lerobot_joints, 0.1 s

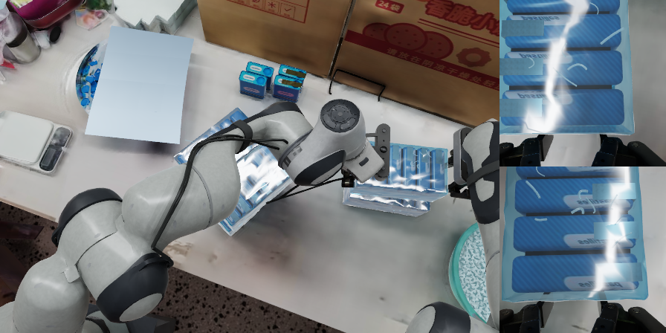R joints -26 18 4 -108 14 120 -126, 570 -480 195, 1 26 -96, 99 10 4, 53. L joints -27 37 -21 -84 4 131 40, 542 -244 195, 3 -27 -96, -99 -10 0, 53. Camera 199 -55 1237, 27 6 -96, 21 -98 0
{"right_j1.pos": -26.2, "right_j2.pos": 17.8, "right_j3.pos": 4.4, "right_j4.pos": -107.5, "right_j5.pos": 14.1, "right_j6.pos": 119.6, "right_j7.pos": -125.6, "right_grip.pos": 60, "left_j1.pos": -26.8, "left_j2.pos": 37.0, "left_j3.pos": -20.6, "left_j4.pos": -84.4, "left_j5.pos": 3.6, "left_j6.pos": 131.2, "left_j7.pos": 39.6, "left_grip.pos": 60}

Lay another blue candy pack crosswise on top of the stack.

{"right_j1.pos": -24.4, "right_j2.pos": 11.3, "right_j3.pos": 6.4, "right_j4.pos": -111.5, "right_j5.pos": 16.5, "right_j6.pos": 115.3, "right_j7.pos": -120.1, "right_grip.pos": 60, "left_j1.pos": -24.1, "left_j2.pos": 33.2, "left_j3.pos": -24.2, "left_j4.pos": -85.7, "left_j5.pos": 0.9, "left_j6.pos": 131.9, "left_j7.pos": 43.3, "left_grip.pos": 60}
